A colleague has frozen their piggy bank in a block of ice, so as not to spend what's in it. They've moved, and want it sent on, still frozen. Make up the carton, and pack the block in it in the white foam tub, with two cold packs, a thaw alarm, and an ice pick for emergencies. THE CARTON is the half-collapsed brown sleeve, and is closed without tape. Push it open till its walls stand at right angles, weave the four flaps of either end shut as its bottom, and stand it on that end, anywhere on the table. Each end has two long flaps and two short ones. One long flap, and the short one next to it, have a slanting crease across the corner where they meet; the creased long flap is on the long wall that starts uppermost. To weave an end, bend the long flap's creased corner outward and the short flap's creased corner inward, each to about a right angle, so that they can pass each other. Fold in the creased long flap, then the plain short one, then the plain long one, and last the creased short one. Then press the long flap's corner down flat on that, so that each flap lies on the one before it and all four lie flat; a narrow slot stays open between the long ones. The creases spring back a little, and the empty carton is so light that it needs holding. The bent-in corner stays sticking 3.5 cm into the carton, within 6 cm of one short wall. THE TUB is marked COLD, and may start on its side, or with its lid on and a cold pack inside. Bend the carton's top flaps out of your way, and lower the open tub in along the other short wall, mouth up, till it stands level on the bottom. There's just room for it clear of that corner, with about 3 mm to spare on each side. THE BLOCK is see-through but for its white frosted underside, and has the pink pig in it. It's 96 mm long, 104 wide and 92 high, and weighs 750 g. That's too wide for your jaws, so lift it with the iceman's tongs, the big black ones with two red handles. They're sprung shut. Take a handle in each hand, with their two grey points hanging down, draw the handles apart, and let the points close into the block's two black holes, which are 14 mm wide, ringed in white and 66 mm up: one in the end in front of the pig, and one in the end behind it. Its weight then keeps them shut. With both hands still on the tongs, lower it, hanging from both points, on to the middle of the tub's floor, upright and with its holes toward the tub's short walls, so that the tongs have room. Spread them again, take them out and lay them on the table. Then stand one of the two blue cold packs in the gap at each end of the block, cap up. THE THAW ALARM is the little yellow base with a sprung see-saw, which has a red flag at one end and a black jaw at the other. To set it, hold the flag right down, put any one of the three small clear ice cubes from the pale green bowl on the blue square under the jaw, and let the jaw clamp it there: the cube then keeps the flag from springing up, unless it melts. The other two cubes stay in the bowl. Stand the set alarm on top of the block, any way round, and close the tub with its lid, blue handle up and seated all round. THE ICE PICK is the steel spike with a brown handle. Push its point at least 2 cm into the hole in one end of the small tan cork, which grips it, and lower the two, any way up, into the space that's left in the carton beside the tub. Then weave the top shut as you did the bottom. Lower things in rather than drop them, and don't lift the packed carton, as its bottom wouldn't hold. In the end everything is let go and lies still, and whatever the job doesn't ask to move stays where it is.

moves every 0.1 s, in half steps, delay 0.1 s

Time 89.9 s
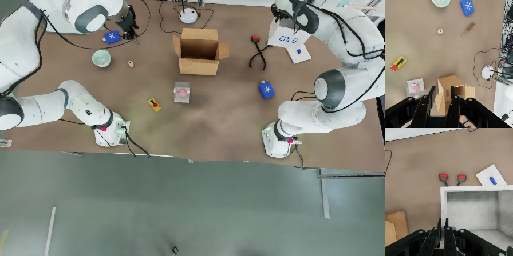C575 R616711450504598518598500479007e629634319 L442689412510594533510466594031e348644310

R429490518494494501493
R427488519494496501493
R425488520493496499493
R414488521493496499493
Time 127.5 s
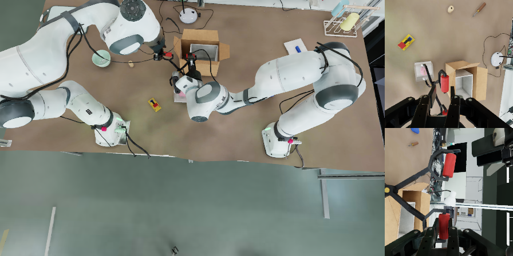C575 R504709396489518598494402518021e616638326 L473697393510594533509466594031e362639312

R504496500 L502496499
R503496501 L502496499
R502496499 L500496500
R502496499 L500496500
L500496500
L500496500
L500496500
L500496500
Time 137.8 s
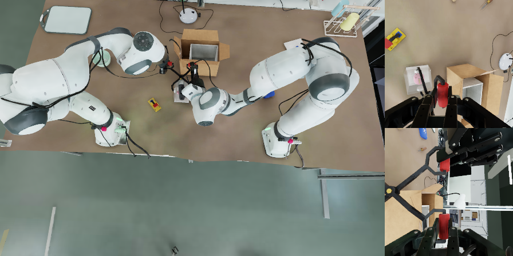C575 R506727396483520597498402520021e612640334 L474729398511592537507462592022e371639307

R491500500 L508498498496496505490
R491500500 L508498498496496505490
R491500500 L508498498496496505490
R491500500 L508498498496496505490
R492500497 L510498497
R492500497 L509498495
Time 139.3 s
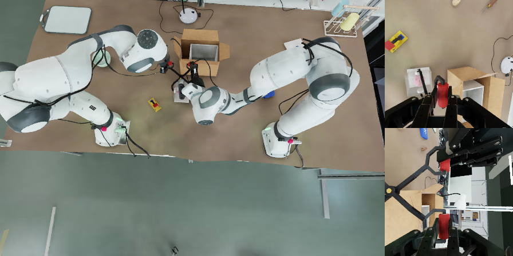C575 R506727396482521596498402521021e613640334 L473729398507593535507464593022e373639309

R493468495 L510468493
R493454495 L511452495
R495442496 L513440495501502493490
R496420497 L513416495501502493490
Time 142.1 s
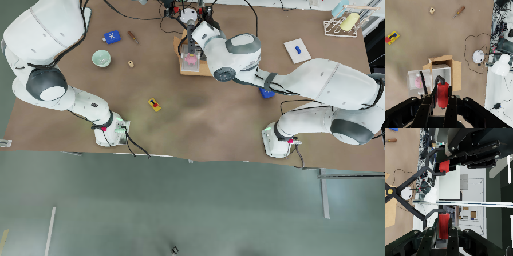C575 R520663419484524596496403523021e633637298 L488666422507594533508466594022e387635335

R554488576506502504490 L573476568505506493490
R559488580506502504490 L576474574504506494490
R551490568505502504490 L568476562504506494490
R552496570505502504490 L568482564502506495490
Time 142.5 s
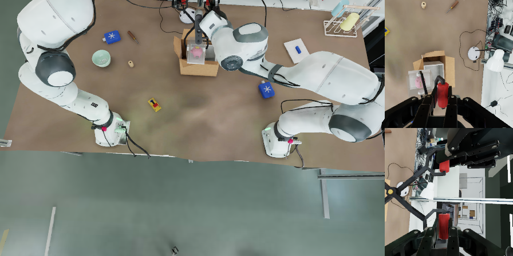C575 R527662429484523596496403522021e633636299 L495666433508594534509465593022e393637348

R551502573505502504490 L569488566502506495490
R551506577505502504490 L568490568503504496490
R550522580503504505490 L568506571
R547536579503504505490 L564518568
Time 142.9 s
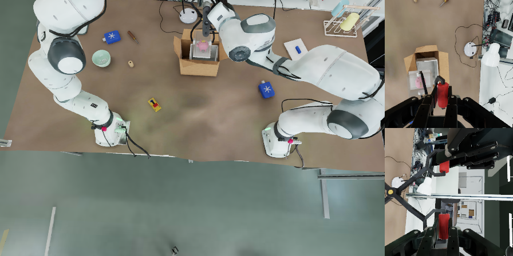C575 R535662438485522596495402521021e633636301 L503667443509594534510465593022e400641360

R535536565501504506490 L552518554
R525542553502502508490 L541522540
R514542540502502508490 L531520525
R508538529503500510490 L524516517505502497490
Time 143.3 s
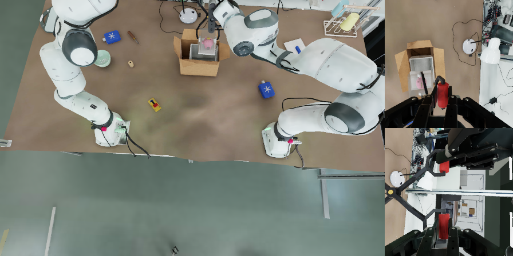C575 R540669446486523596494403522020e632635304 L508674451509594532511467594022e405646369

R505526522503502510490 L521502510507502496490
R503522519502502508490 L520500503509502495490
R501522515502502508490 L516500501511502495490
R500524513504502507490 L515502499511502495490
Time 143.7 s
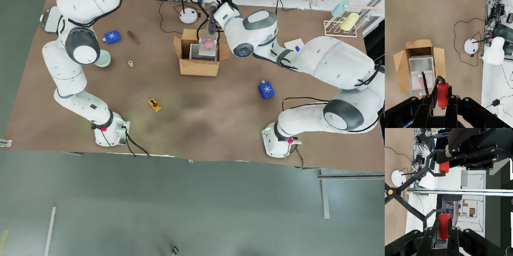C575 R541673447486523596494403522021e631635306 L509678452509595531511469594022e406648370

R497526513502500508490 L513504498511502495490
R495524512503500510490 L510502497509502495490
R492522511503500510490 L507500496509500495490
R489522510503500510490 L504498495509500495490
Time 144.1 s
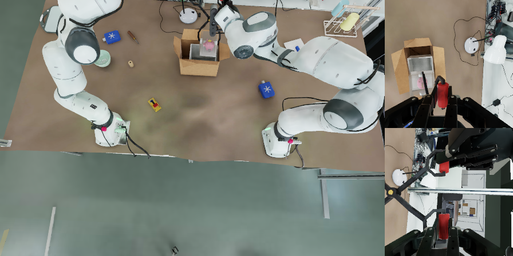C575 R542676447487523596494403522021e631635306 L510681453509595531511468594022e406647371

R488516508502500508490 L504494494511500495490
R488510508504500507490 L504488494511500495490
R488506508504502507490 L504484494511500495490
R486502507505502509490 L503480492511500495490
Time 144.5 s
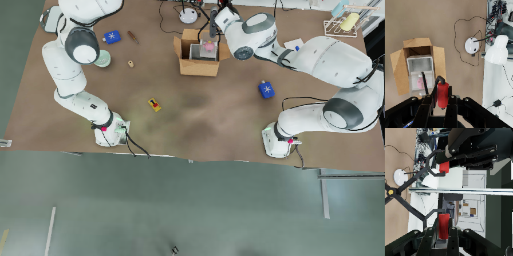C575 R542678448486523596494403522021e631635307 L510683453509595531511468594022e406647371

R486502507505502509490 L503478492509502495490
R487502509505502509490 L503478492509502495490
R488502508505502509490 L504480494509502495490
R488502508505502509490 L504480494509502495490
R488502508505502509490 L504480494509502495490
R487506509503500510490 L503482492510500497490
R487510509504498512490 L502484490510498497490
R484518508503496514490 L498490487510496502490
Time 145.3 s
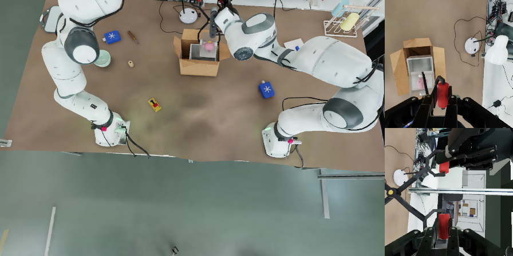C575 R542678448486522596495403522021e631635307 L510683453508595531511468594022e406647370

R484522508504494516490 L498492483511494503490
R483520506501494515490 L498490483511494503490
R485520505501494515490 L500490482511494503490
R486518507500494513490 L502488481510494502490
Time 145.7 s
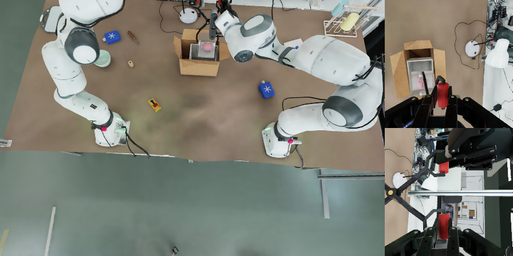C575 R541681448483520596497402520021e631635309 L508685453505595531509468594022e406647370

R486520507501492515490 L503490483511494503490
R488516506498494514490 L504488482510494502490
R490516507498494514490 L505488484510494502490
R491514509498494514490 L508486485510496502490
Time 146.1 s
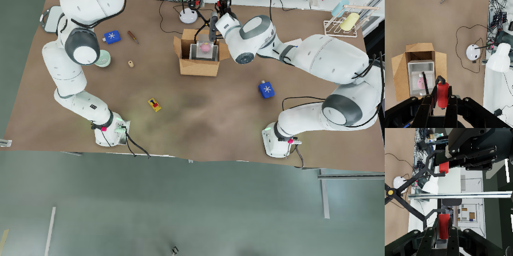C575 R540684448479520596499402520021e630635310 L507687451501595532507468595022e406647370

R493512508499496512490 L510484488509498500490
R494508510498498510490 L511484490509500500490
R496506509498500510490 L513482491510500497490
R496506509498500510490 L513482491510500497490
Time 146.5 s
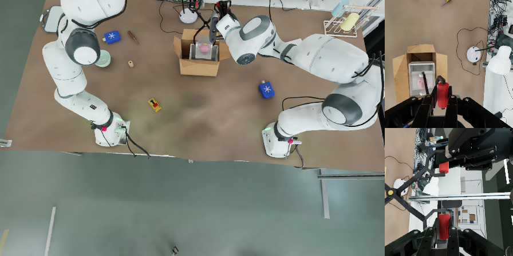C575 R539684448478519596500402519021e630635310 L507687451499595532506468595022e407647370

R496506509498500510490 L513482491510500497490
R496506509498500510490 L513482491510500497490
R496506509498500510490 L513482491510500497490
R496504509498500510490 L513482491508502498490
R496504509498500510490 L512480492508502498490
R496504509498500510490 L512480492508502498490
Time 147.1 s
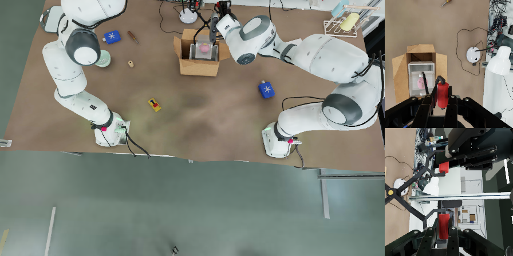C575 R539684448478519596500402520021e630635310 L507687451499595532506468594022e407647369

R498510505498498510490 L515486490508502498490
R500514504499498512490 L518490486508500498490
R503528501497498513490 L520502483507500501490
R505540497497498513490 L524514481507500501490
R504556500497500511490 L523532484506502499490
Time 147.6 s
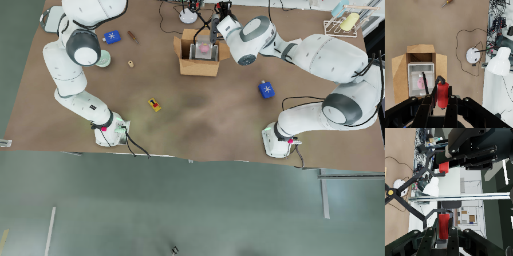C575 R540686448476518595501402519021e630635310 L507689450497594533505467594022e407647369

R503568501497500511490 L522546486505502497490
R500584504497502508490 L520562490507504496490
R496594506499502507490 L514572493507504496490
R492570506499502507490 L510550493507504496490
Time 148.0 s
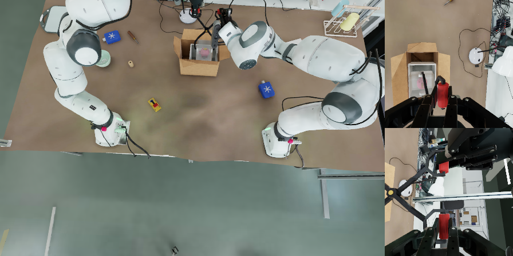C575 R542697447476519595502402520021e630635313 L509699450497594533505467594022e407648370

R487566505500502509490 L504546491507504496490
R484558504502500508490 L503536489507504496490
R486554503502500508490 L503532489509504495490e488480468
R486538503504500507490 L503518489509504495490e492480466
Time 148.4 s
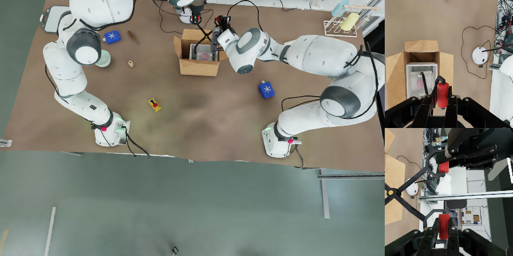C575 R542707448476521595502402522021e629634317 L510709450496594533505468594022e407648370

R485532501504500507490 L504512487507504496490
R483526497505500509490 L503506483506502495490
R485524497505500509490 L502504481504502494490
R487522496505500509490 L504502482504502494490
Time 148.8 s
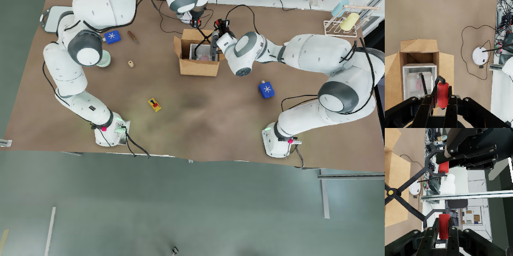C575 R542712448476521595502402522021e628635321 L509714451496594535506466594022e407647369

R487520496503500510490 L504500482504502494490
R487514497504500507490 L505494484504502494490
R487514497504500507490 L507494483504502494490
R488514499505500509490 L507494483504502494490
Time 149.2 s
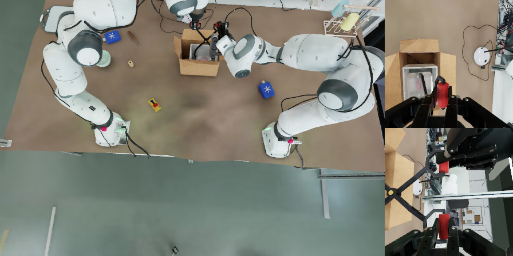C575 R542715448476521595502402522021e627635323 L509717450496594534506466594022e407647369

R488516499505500509490 L507494483504502494490
R488510499505500509490 L508490485504502494490
R490506498505500509490 L508484485504504494490e494484470
R490500498505500509490 L509480487504504494490e494484470
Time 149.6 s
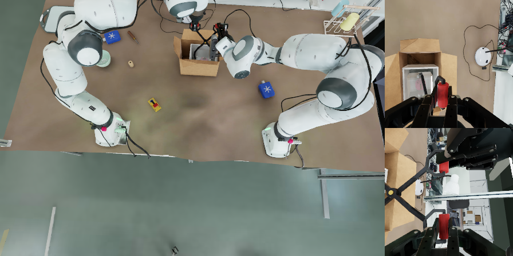C575 R541717448476521595502402522021e627635324 L509719450495594534505466594022e407647369

R490498498505500509490 L508478485504504494490
R489496497504500507490 L507476483503504492490
R489496497504500507490 L507478483503504492490
R489496497504500507490 L507478483503504492490
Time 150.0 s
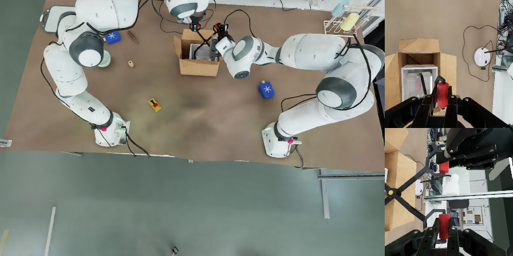C575 R542718448476521595502402522021e627635324 L509719451495593535505465594022e408647368

R489496497504500507490 L507478483501504493490
R489496497504500507490 L507478483501504493490
R489498497504500507490 L507478483501504493490
R487498497504500507490 L507480483501506493490
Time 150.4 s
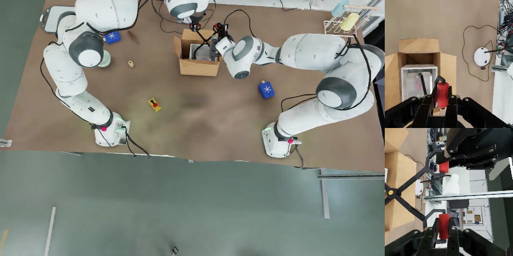C575 R541718448476521595502402522021e627635324 L509719451495593535505465593022e408647368

R487500496503502505490 L505482484500506491490
R487500496 L505484484502506490490
R487500497 L506484486501508488490
R487500497501502502490 L506484486501508488490
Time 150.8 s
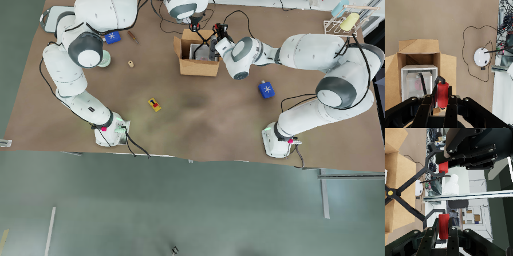C575 R541718448476520595503402521021e626635325 L508720451495593536505464593022e407647367

R489504497 L508488485499508489490
R489508497 L508492485500508491490
R492514497 L509496487500506491490
R492518497 L511500486500506491490
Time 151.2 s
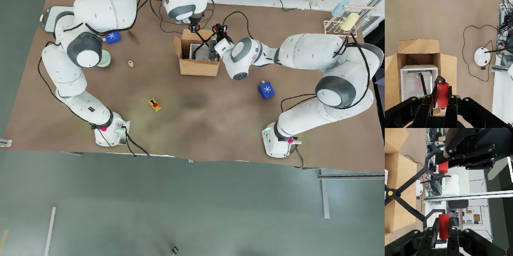C575 R540719448477520595503402521021e626635326 L508722451496593536505464593022e407646367

R492520497 L511502486500506491490
R492520497 L510500484500506491490
R492518497 L510500484500506491490e496488475
R494518496 L512500485500506491490e498488474
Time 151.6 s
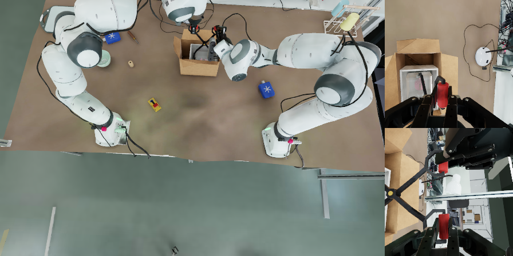C575 R540722448477520595503402521021e625635327 L508724451497593536506464593022e407646367

R494514496 L512494483500506491490
R494512496 L512494483501504493490
R494512496 L512494483498504492490
R494512496 L512494483498504492490
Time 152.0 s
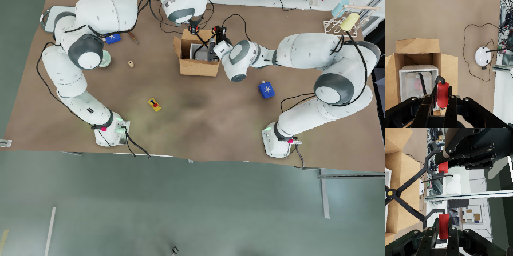C575 R540722448477520595503402521021e625636328 L508724451497593536506464593022e407646365

R494512496 L512494483498504492490
R494512496 L512494483498504492490
R494512496 L512494483498504492490
R494512496 L512494483498504492490
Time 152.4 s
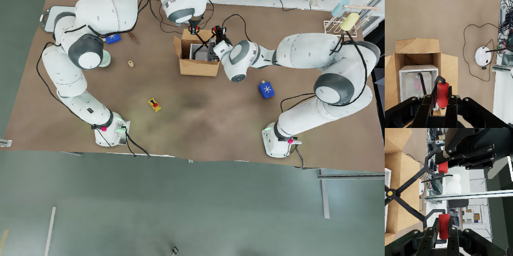C575 R540722448478519595503402521021e625636328 L508724451497593536506464593022e407646365

R494512496 L512494483498504492490
R496512497500500504490 L508496485498504492490
R501514497 L503500487498504492490
R509516495500502509490 L495506491496502488490
R516520496499502512490 L486512494497500486490
R524524494498502514490 L478518496495500482490
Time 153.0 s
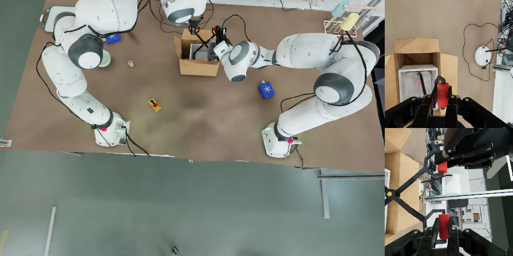C575 R541723448477518596505402520021e625636328 L508725451498593536505464593022e407645365

R529524494498502514490 L471518497495498482490
R529522496498504514490 L468516498496498484490
R529518496497504513490 L464512500496498488490
R529516496498504510490 L462512501497498490490
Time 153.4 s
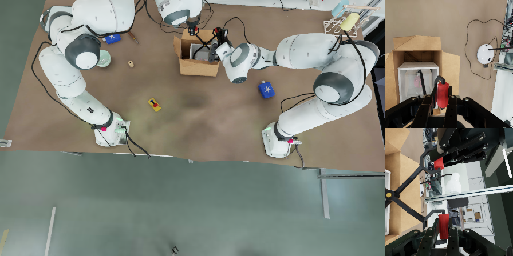C575 R542725448477517596511403520021e625636329 L507728451504594535502465594022e405644364

R532516497498504510490 L461512502495498491490
R534516496498504510490 L460514505496498493490
R535516498497504508490 L460514505496498493490
R535516498499504507490 L458514506497500495490
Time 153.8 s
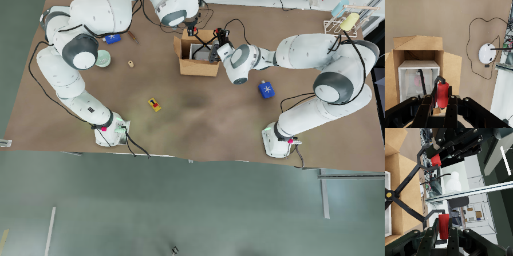C575 R543726448476517596515403521021e625636329 L506729451508594534499466594022e403643363

R532514497498504505490 L460510505
R530512498 L460508505
R528510497 L462506504
R528510497 L462506504
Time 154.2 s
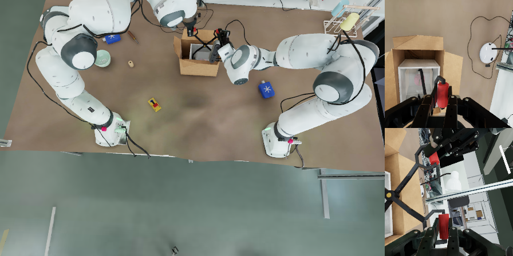C575 R544727448476516596517404521021e625636329 L505729451509594534499466594022e402643363

R528510497 L462506504
R528510497 L462506504
R528510497 L462506504
R528510497 L462506504
R529510499 L460506505500500500490
R529512499499502503490 L458508506
R528516502500500504490 L455510505500498500490
R529520503 L451512505500496500490
R530520505500502504490 L451512505
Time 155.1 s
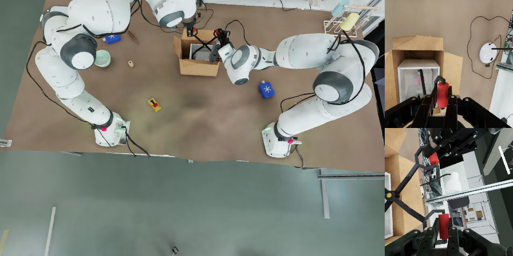C575 R543727448475516595518404521021e625636330 L505730451510593534498466594022e402642363

R532520506500502504490 L451512505500494500490
R531516504 L453510504
R533514503 L454506503
R532512502 L454504503
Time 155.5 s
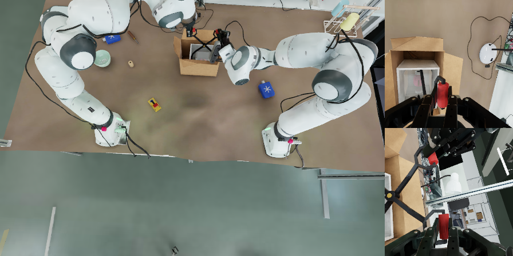C575 R543728448474515595519404520021e625636331 L504731452510593534498466594022e402642362

R532512502 L454504503
R532512502 L454504503
R532512502 L454504503
R530512502 L454504503
R529510503 L454502503
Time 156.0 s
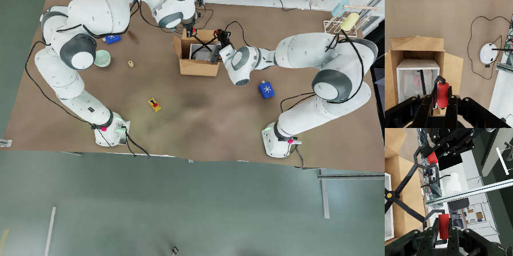C575 R544728448473514595521404520021e625636331 L505731452511593534497466594022e402642362

R526508502 L453500504
R524506503 L453500504
R524506503 L453500504
R524498503 L454492503
R524490503 L454484503
R524468503 L458462501
R524446503 L461440502
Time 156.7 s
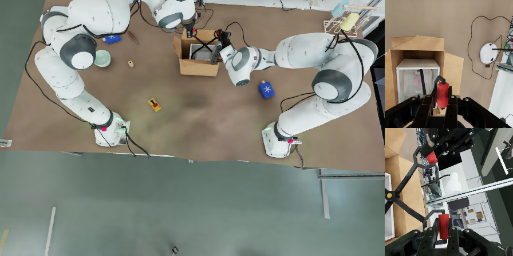C575 R544728448473514595521404520021e625636329 L505731452511593535497465594022e401642362

R524418503 L462410501
R525396501 L464388500
R525378501498504496490 L465372498
R529370499497504495490 L467366497497498504490
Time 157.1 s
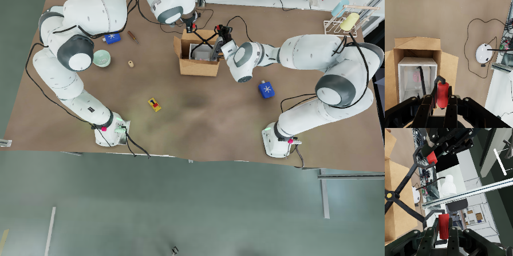C575 R544716449472513595522404520021e627635323 L504719452510593536495465593022e400641360

R523368497498504492490 L475366495498498505490
R519372497496504488490 L482370496497500508490
R510378497495502482490 L492376497498502514490
R503384501495502478490 L498382501498504519490
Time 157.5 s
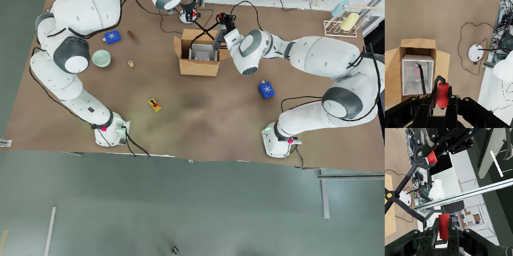C575 R543697448471512595522404519021e631634314 L504699451508593537495464593022e400641359

R496400506497500472490 L510400506498506523490
R494416510496498471490 L522416511498506528490
R491440513495498469490 L530442514498508528490
R489456514495498469490 L532460515498508528490
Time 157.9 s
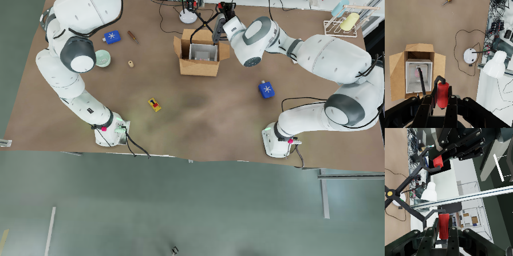C575 R540683448471515595511403519021e632635309 L505684450499593537500463593022e407645362

R490470512496498475490 L531476513497508521490
R487476509497496481490 L528484511497506517490
R488482506497498486490 L518490509498504510516
R488484506497498490490 L511494508498504505516
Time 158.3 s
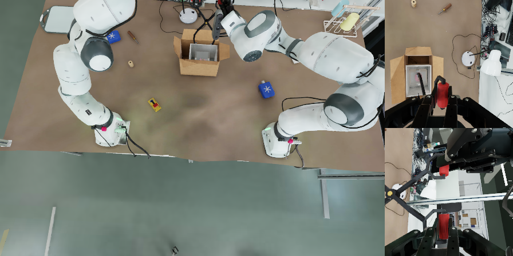C575 R540680448473518594503402520021e632635309 L510682451491592537506463593022e417652368

R486486503496498493490 L503494505499504503516
R486486503497498495490 L499492503499504503510
R488488504497498495490 L500490496
R489490505496498493490 L500490491499506503500
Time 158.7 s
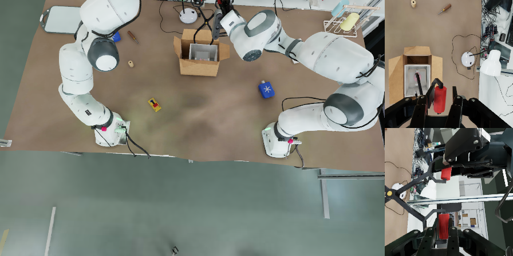C575 R540680448473518594502402520021e632635309 L510682453490593537504464593038e420655369

R490490507496498493490 L500492491499506503500
R490490507496498493490 L502494490499506503500
R490490507497498495490 L502494490499506503500
R490490507497498495490 L502494490499506503500
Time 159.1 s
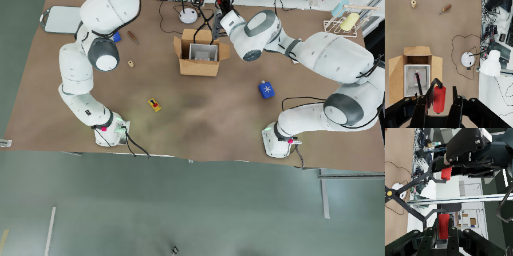C575 R540680448473518594502402520021e632635309 L510682453491593537504464593038e420655369

R490490507497498495490 L502494490499506503500
R490490507497498495490 L502494490499506503500
R490490507497498495490 L502494490499506503500
R505490509489496497490 L483482488499506503500
R520492512483494497490 L462472488
R547490521474494502490 L435462495501506502500
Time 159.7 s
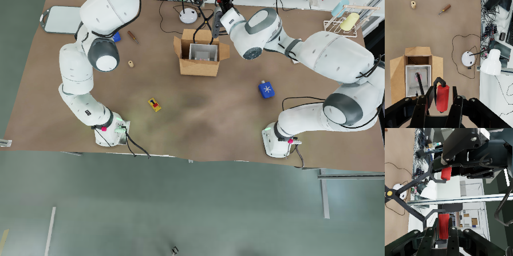C575 R540679449472522593503403524021e632635310 L510680452491593537507464593038e419654369

R568488528467496506490 L412456500500508500500
R567488526471496504490 L410464499498508501500
R566490525472496503490 L410482512497514499500
R564502519472496503490 L413498527499522498500
